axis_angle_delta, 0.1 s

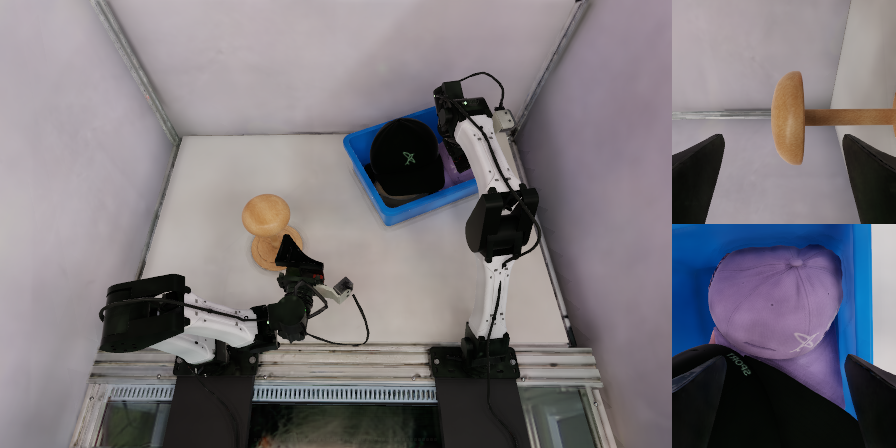R 501 -311 200, 39 -55 -74, -92 -32 -24, 88. L 211 118 196, 99 -12 -2, -2 -1 -100, 88. Camera -177 -7 965, 51 3 -86, 1 -100 -3

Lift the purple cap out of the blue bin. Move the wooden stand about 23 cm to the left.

right position: 0.0 0.0 0.0
left position: 0.3 0.0 0.1; rotation: 0.75 -0.57 -0.34 1.7
